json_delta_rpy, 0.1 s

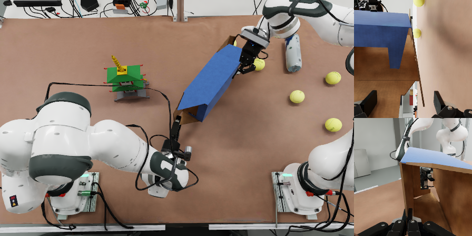R 426 -222 221, -77 58 -26, 61 79 -3, 4. L 258 22 110, 96 -27 -9, -9 2 -100, 89. Camera -81 21 1039, 35 1 -94, 0 -100 -1

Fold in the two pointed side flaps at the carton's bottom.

{"right": {"position": {"x": -0.2, "y": 0.0, "z": -5.2}, "grip": 0.00}, "left": {"position": {"x": 1.3, "y": -0.8, "z": -0.2}}}
